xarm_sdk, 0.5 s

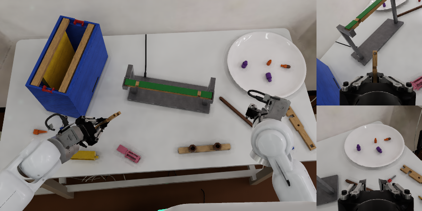R 494 -306 177, 61 -21 -77, -39 -92 -6, 32. L 468 187 150, 56 -45 -70, -80 -51 -32, 10. Camera 108 26 1081, 40 -1 -91, -2 -100 0
right.set_servo_cartesian([493.8, -306.2, 177.0, -175.2, -39.7, -26.3])
right.set_gripper_position(299)
left.set_servo_cartesian([467.6, 187.1, 149.5, -155.7, -40.1, -73.8])
left.set_gripper_position(93)

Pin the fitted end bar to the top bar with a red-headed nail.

right.set_servo_cartesian([495.6, -335.3, 159.0, -178.8, -30.2, -41.9])
right.set_gripper_position(292)
left.set_servo_cartesian([476.5, 147.4, 153.2, -148.5, -57.6, -68.2])
left.set_gripper_position(0)
